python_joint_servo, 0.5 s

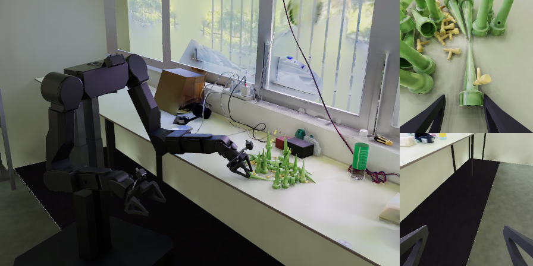R joints 4 4 -2 -105 -6 0 31, 560 -229 47, 94 0 -34, 0 -100 -2, 99. L joints 26 -4 -3 75 2 13 -56, 699 249 20, 70 15 -70, 19 -98 -1, 49. Torso joints 100. Base. Camera 1421 -1325 829, -49 80 -34, 85 52 0
right.servo_j([0.065, 0.075, -0.028, -1.829, -0.098, 0.000, 0.544])
right.gripper.move(0.099)
left.servo_j([0.452, -0.064, -0.056, 1.310, 0.027, 0.227, -0.972])
left.gripper.move(0.049)
torso.move(0.100)
base.move(0.000, 0.000, 0.000)

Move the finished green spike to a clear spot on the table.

left.servo_j([0.462, -0.064, -0.054, 1.292, 0.033, 0.222, -0.967])
left.gripper.move(0.024)
base.move(0.000, 0.000, 0.001)
